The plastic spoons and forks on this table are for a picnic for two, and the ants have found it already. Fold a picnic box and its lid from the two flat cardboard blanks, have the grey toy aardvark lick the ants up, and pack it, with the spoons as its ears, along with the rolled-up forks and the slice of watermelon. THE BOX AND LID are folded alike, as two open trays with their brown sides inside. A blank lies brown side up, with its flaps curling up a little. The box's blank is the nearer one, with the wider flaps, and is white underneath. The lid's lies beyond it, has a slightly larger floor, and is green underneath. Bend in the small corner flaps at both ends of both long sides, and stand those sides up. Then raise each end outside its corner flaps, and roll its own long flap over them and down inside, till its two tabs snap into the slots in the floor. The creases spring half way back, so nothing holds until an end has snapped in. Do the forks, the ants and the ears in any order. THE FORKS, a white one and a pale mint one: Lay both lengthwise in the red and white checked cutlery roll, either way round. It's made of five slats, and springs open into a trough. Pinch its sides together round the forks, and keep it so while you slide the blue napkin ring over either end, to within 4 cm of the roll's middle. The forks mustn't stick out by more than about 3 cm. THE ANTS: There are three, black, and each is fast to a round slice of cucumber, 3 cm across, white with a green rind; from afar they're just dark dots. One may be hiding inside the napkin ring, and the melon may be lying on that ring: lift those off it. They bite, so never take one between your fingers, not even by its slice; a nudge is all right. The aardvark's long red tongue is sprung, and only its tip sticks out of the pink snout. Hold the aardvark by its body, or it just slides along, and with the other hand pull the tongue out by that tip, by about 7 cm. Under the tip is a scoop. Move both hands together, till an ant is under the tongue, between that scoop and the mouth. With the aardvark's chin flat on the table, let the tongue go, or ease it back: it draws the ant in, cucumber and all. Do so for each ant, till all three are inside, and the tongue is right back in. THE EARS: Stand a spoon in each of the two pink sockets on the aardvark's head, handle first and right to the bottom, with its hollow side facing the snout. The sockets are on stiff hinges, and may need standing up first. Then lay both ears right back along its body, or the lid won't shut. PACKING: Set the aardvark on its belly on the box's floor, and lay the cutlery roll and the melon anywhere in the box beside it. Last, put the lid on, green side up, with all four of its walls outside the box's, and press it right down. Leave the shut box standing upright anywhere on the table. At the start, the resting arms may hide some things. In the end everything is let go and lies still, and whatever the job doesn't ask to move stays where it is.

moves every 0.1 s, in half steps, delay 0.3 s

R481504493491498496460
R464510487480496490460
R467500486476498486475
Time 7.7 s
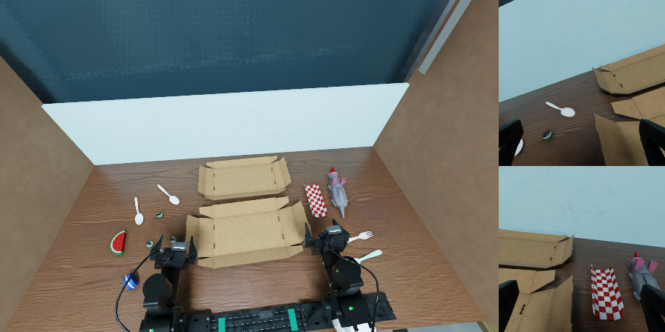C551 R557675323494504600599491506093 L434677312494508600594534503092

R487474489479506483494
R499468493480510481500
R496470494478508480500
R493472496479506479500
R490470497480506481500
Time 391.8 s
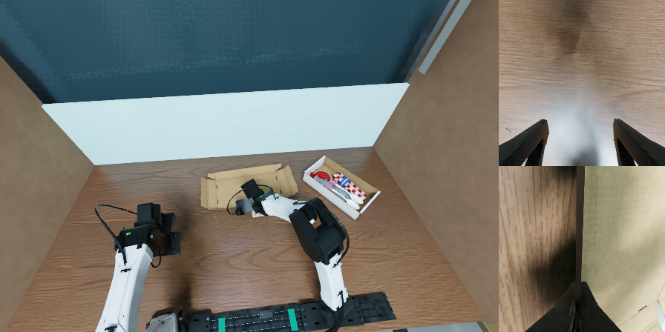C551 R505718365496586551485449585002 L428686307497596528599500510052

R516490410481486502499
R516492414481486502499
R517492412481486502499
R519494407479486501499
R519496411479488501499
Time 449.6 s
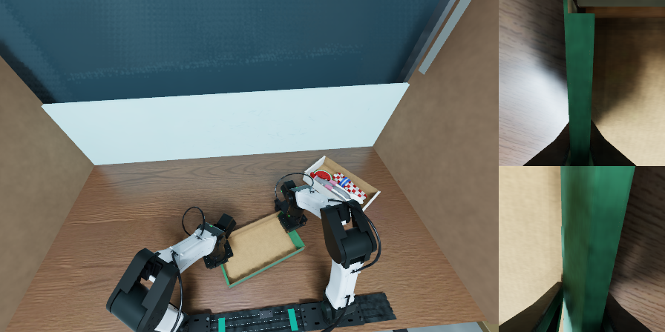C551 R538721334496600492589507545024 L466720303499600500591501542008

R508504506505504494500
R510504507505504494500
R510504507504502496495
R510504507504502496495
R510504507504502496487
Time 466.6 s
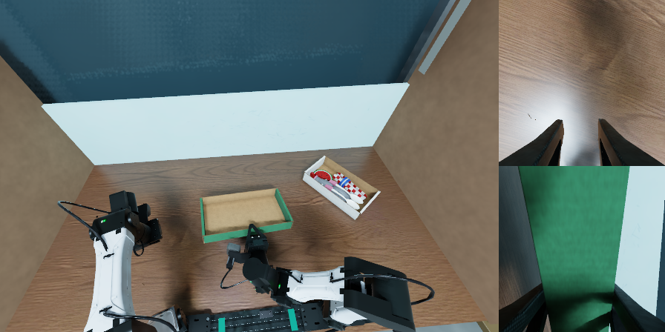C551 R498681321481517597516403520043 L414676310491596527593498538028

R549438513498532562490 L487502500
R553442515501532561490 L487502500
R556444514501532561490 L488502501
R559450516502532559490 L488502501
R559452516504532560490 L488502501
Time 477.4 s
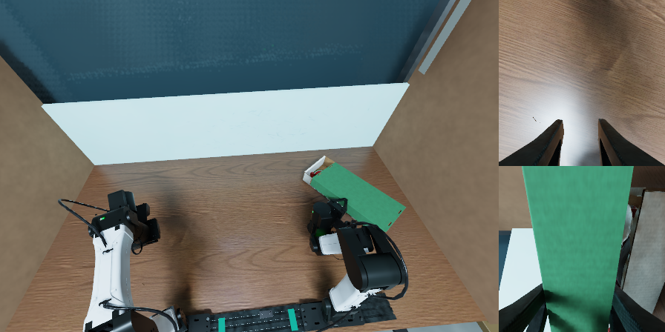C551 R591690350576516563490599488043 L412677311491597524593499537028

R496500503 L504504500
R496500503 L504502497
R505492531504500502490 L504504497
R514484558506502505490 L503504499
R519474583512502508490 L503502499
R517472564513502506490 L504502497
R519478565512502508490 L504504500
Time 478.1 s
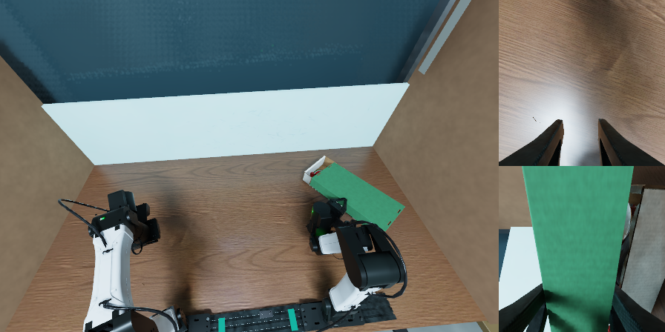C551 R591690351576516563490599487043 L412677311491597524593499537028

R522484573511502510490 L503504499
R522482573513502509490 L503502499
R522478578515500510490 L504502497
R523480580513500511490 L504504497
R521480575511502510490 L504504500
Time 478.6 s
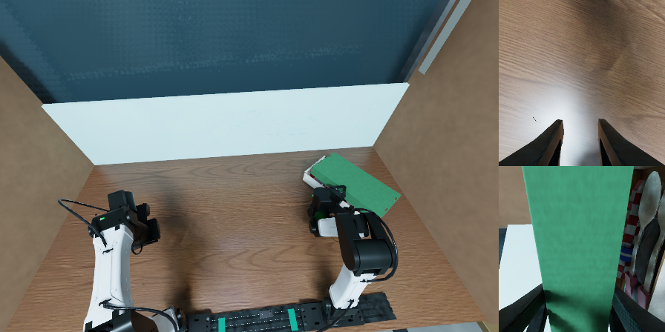C551 R594687367576516563486599492043 L412677311491597524593499537028

R514482547512500508490 L504504497
R510484525509500504490 L503502499
R511516505504502506490 L503502499
R512544499499502506490 L505504498
R510556498499502506490 L504504497
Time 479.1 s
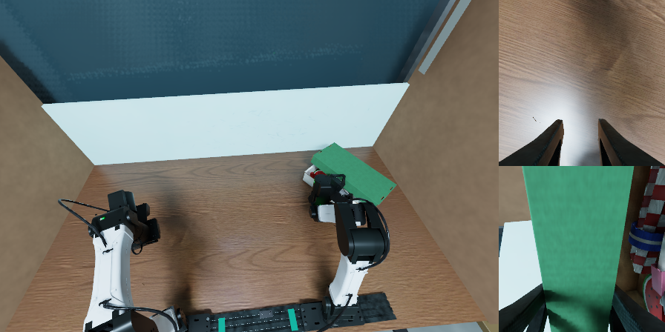C551 R596686377575517564482598494043 L412677311491597524593499537028

R509558495 L503502499
R489530504503502504490 L504504497
R471502514505500503490 L503502499
R464488514506502501490 L505504498
R458486513506502501490 L504504500
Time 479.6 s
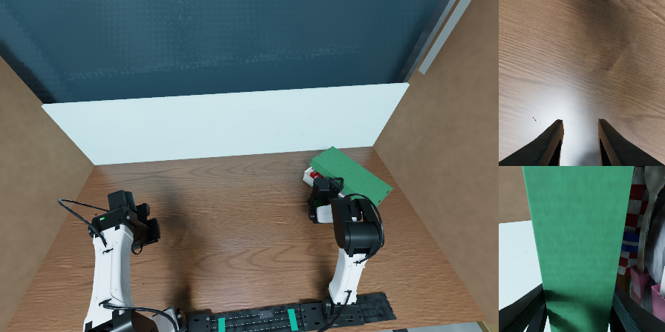C551 R596694378574519564480598494043 L412677311491597524593499537028

R471486510506506501490 L503504499
R475488510505506503490 L504502497
R480492513503502499490 L504504497
R487496513502500496490 L503504499
R490510506494498495490 L504502497
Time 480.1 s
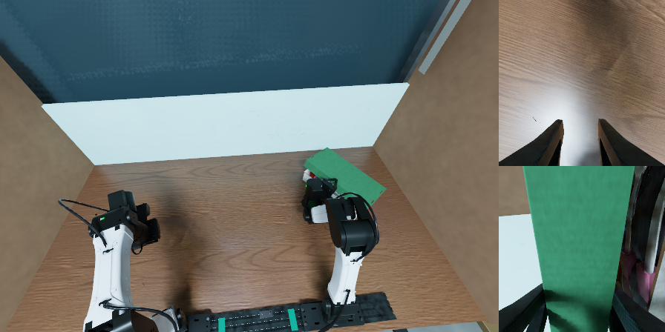C551 R590695378574519565481598493043 L412677311491597524593499537028

R489522499488498492490 L503502499
R492516498490498493490 L503504499
R491504496495498497490 L504504497
R492490494499498502490 L504504497
R491494491 L504504497
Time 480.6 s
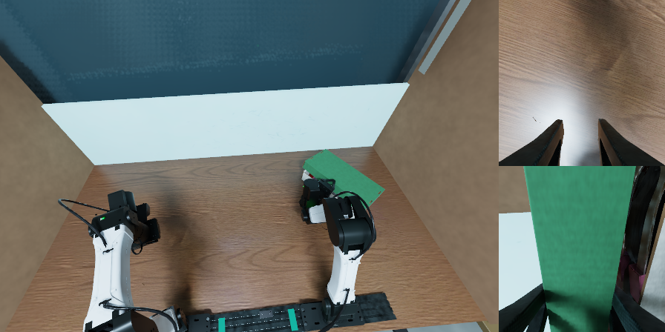C551 R588697378575520564484598489043 L412677311491597524593499537028

R490498488498498504490 L504502497
R492496489499500506490 L504504497
R493492492499500506490 L503502499
R494486495502500505490 L503504499
R496484496 L503502499
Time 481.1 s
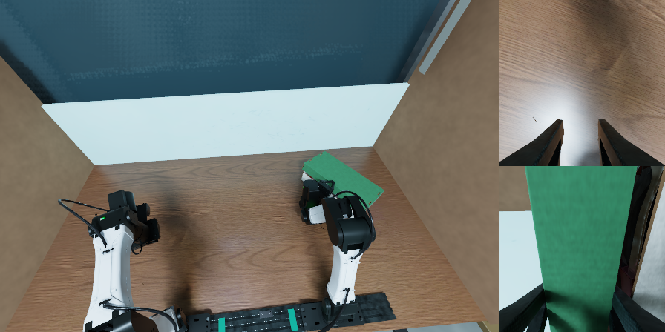C551 R588699377574521563484598486042 L412677311491597524593499537028

R496488496 L504502497
R496494496501500503490 L504504497
R496500496 L503504499
R496502496 L503504499
R496500496 L504502497
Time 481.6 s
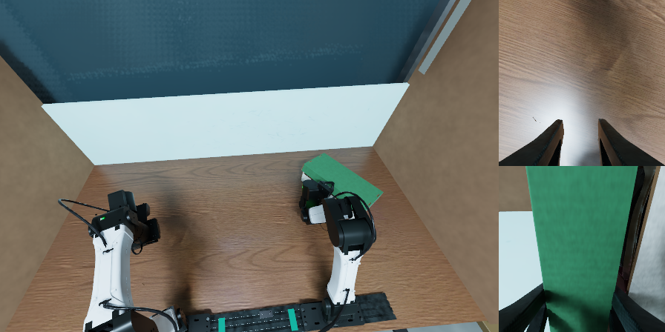C551 R588700377574524563482597485042 L412677311491597524593499537028

R496500496 L503504499
R496500496 L503502499
R496500496 L503502499
R496500496 L503502499
R496500496 L503502499
R496500496 L504502497
R497498496 L503502499
R498496499 L503502499
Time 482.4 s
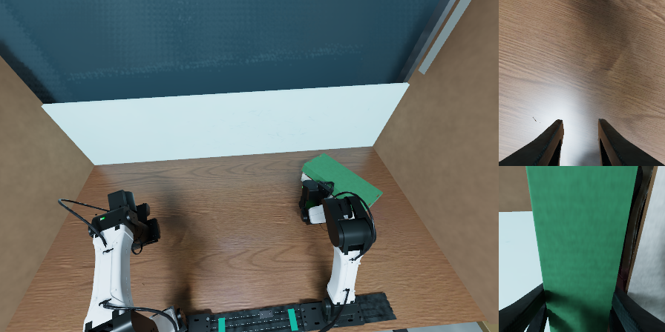C551 R588700377574524563481597485042 L412677311491597524593499537028

R498496499 L503502499
R498496499 L503502499
R498496499 L503502499
R498496499
R498496499
R500494500
R501494498
R501494498
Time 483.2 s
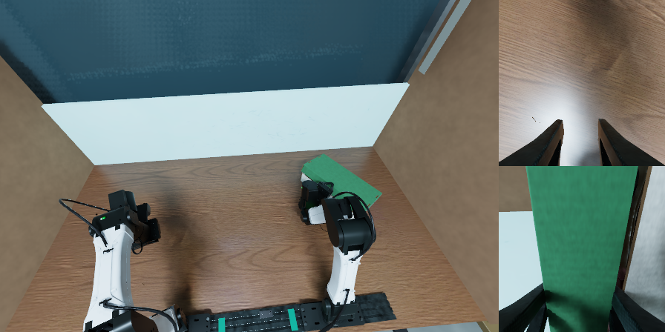C551 R587701376574525563481597485042 L412678311492597524593499536028

R500492500
R500492500
R502492501
R502492501
R502492501
R502492501
R502492501
R502492501
R502484501503500499514
R502476501504500500511
R486470488504500500509
R470478474
R460480464
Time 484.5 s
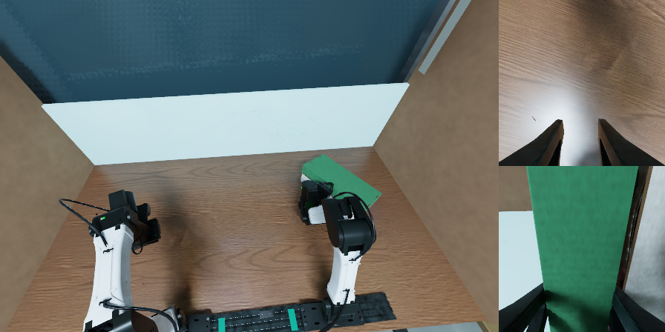C551 R587700376574525563481597485048 L412678311492597524593499536028

R462478459
R478450473501502498460
R490422488498500495460
R507424499488496488468
R513440506478490482487
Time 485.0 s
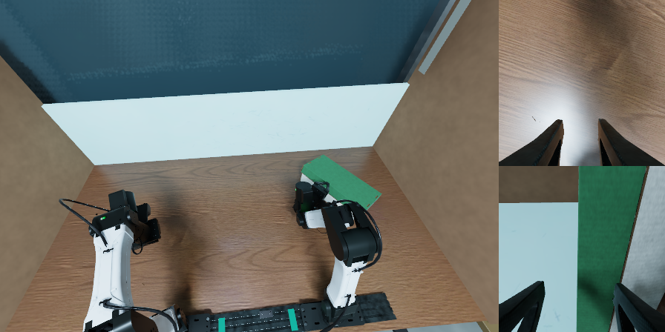C551 R578694371571526566482597482033 L412678311492597524593499536028

R513458515469484478500
R512462521467480477500
R516464526465478476500
R519466529462476477500
R522472531462476477500
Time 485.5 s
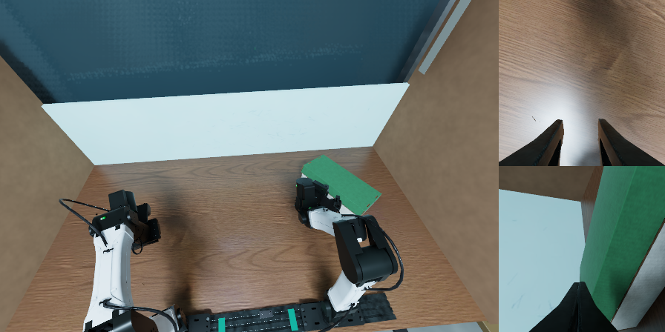C551 R578686368569530566492594466000 L412678311492597524593499536028

R521476535464474478500
R521494535462474477500
R521508535460474478500
R522508536458474477500
R522508536456474476500
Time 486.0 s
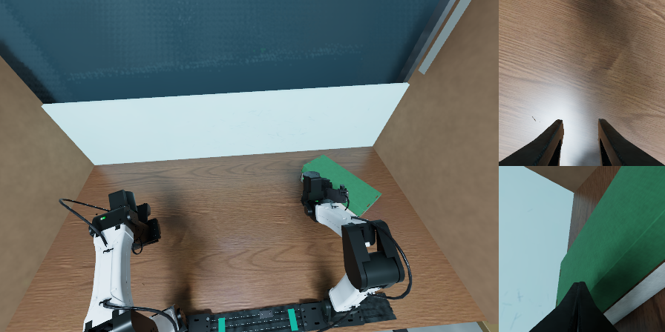C551 R581684370565539565510581442000 L412678311492597524593499536028

R522510536456474476500
R523512534454474475500
R525512535454474475500
R525510535456472476500
R526510533456472476500
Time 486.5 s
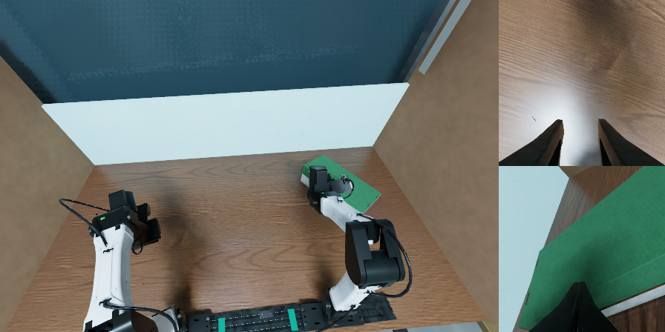C551 R585685373561550562532556424000 L412678311492597524593499536028

R526510533456474476500
R528510534456474476500
R528510534458474477500
R529512532458474477500
R529512532461476479500
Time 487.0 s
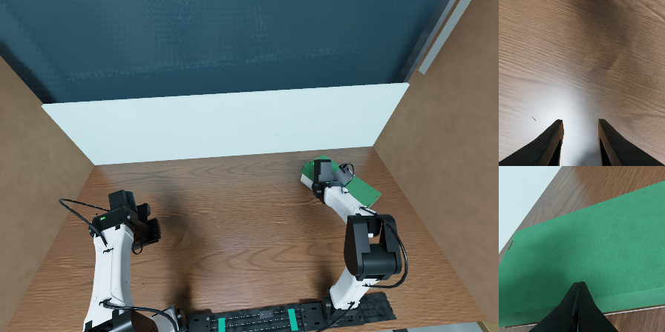C551 R588686375559558556550529418000 L412678311492597524593499536028

R524510528470482483500
R520510523483488489500
R517510520492494494500
R513514515495498497500
R510518512
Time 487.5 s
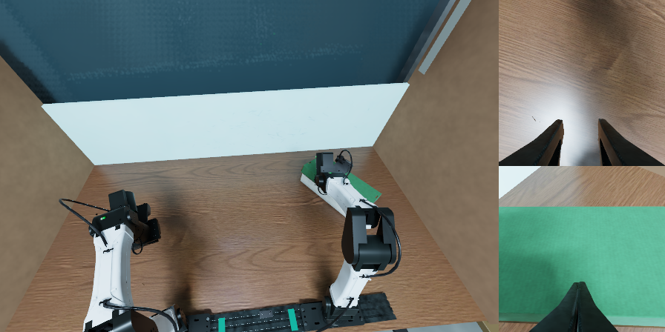C551 R591686378559564550563502423000 L412678311492597524593499536028

R507522508496500500500
R504524504
R507524504
R509524504
R509524504
R509524504
R509524504
R509524504
R509524504
R504518504
R505508503
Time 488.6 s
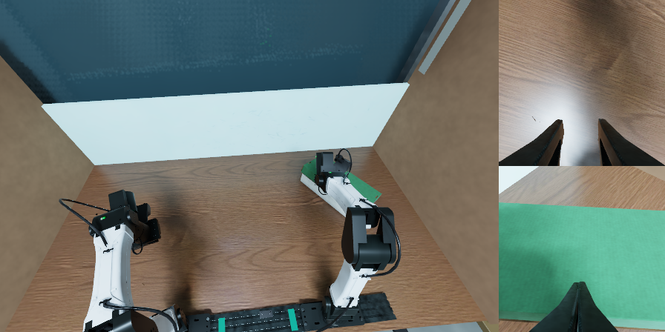C551 R591687378559564549565499424000 L412678311492597524593499536028

R505502503
R505502503
R505502503
R505502503
R504502502
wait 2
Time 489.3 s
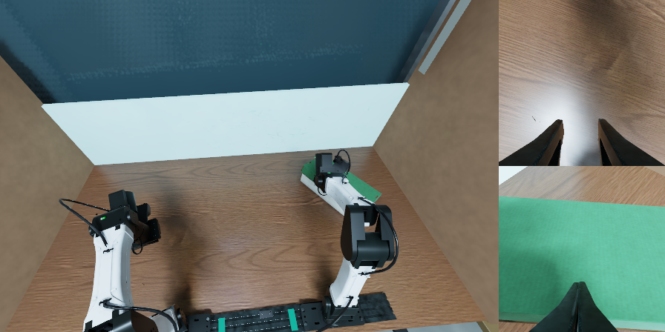C551 R591689378559565548565497424000 L412678311492597524593499536028

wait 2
R511520505497500501500
R520540510
R521550508
R514550503
R504548496
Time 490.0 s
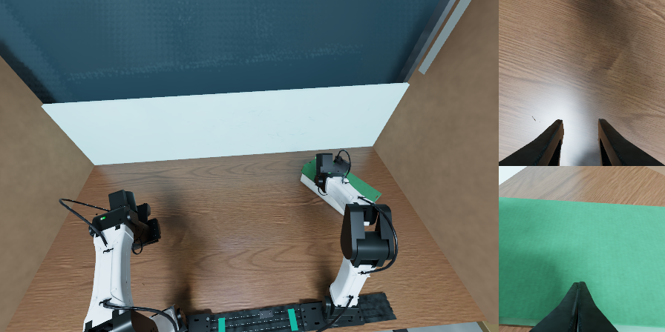C551 R593691380559565548565498424000 L412678311492597524593499536028

R500546496
R486522488498500499500
R472506480500498500500
R469508471
R463510466
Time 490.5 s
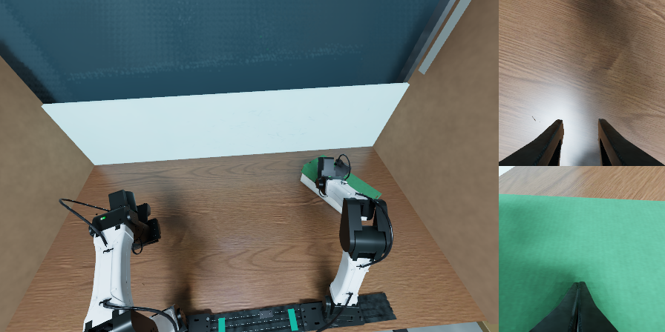C551 R595697381559564549565499424000 L412678311492597524593499536028

R460514464
R457518465496498504500
R455520464494498504500
R453524464493496505500
R461526467493496505500
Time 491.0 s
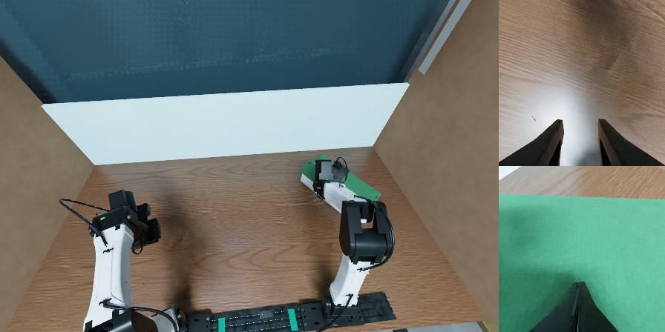C551 R592696378561561550564499423000 L412678311492597524593499536028

R469528473492496507500
R493514496490496506500
R514502516490496506500
R521494526492496507500
R537502543496496504500
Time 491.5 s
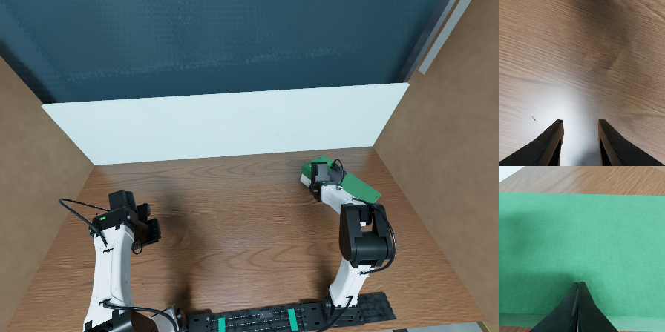C551 R590696376562560550563500422000 L412678311492597524593499536028

R548504553
R543504548
R537524543
R530542539
R519542529
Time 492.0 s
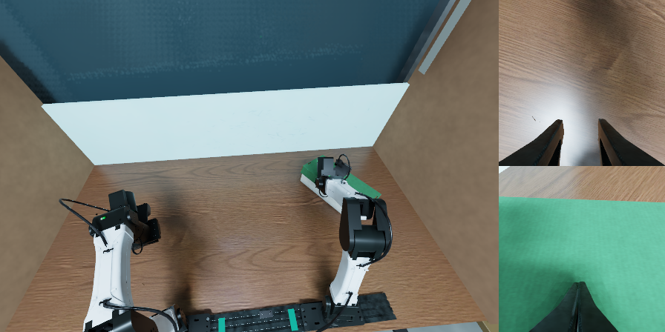C551 R597698382560564547563498422000 L412678311492597524593499536028

R505560503489496504500
R493580483484496505500
R490584479484496505500
R487588476481496506500
R486588473479494507500
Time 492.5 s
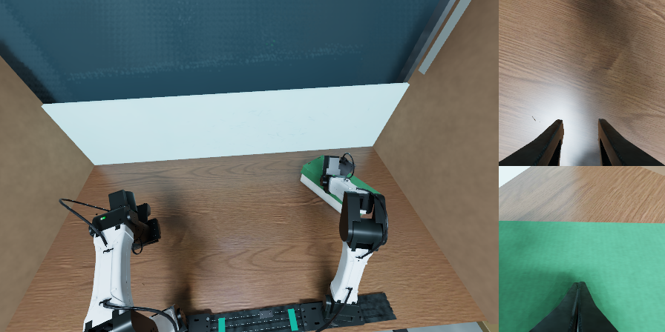C551 R603700388562560550563501422000 L412678311492597524593499536028

R485588472476494508500
R469540463478492509530
R453494455480492508530
R436480439483492507519
R425468440491494505500
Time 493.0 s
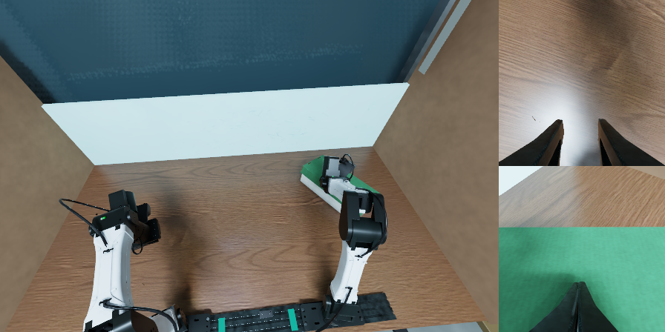C551 R604700389563558552562502422011 L412678311492597524593499536028

R424442451505496503500
R449432468513502502500
R454440462514506498500
R450458448510506498500
R438468436506506496500
